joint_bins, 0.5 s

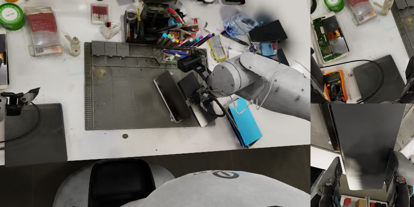R joints -17 -45 -2 -103 -14 36 74, 348 -177 85, -1 0 -100, 42 -91 0, 67. L joints 110 -79 -121 -133 52 -30 -62, 351 345 225, 76 -22 -61, -28 -96 0, 120. Camera 154 199 856, 22 -28 -93, -6 -96 28

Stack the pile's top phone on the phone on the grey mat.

129 91 117 163 138 133 115 105 128 128 128 128 128 128 128 255
